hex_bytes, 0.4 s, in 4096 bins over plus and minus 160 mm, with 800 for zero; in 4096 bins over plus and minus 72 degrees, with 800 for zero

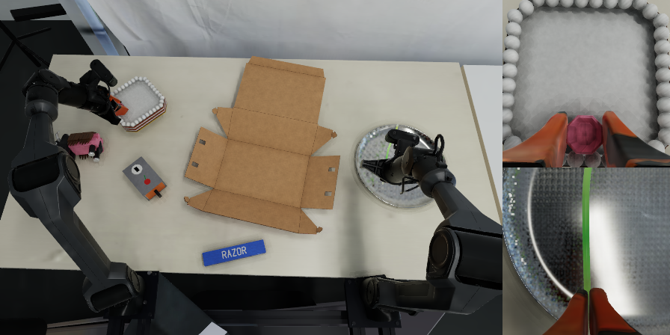R 360 821 302, 7 97 22, 96 -1 -28, 4. L -378 787 499, 37 87 33, 67 0 -75, 26. Camera 885, 0 93 37, 100 0 0

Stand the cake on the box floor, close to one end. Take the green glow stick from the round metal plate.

8047FD7FC802804801FFFAE0C757F7774824947FFF
